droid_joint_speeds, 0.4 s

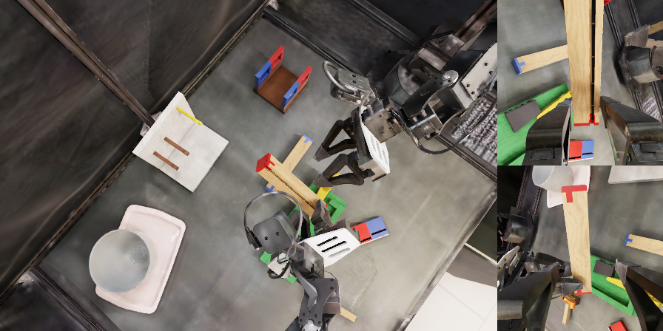R joints 1 -30 43 -36 30 102, 63 -113 235, 30 73 -61, 34 -68 -65, 58. L joints -7 9 12 50 36 -122, 24 -58 183, 36 -67 -65, -29 -74 60, 28. Camera 97 35 766, 12 -14 -98, -77 -64 0

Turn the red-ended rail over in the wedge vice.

[0.00, 0.00, 0.00, 0.00, 0.00, 0.00, 0.10, 0.00, 0.00, 0.00, 0.01, 0.00, 0.00, 1.00]
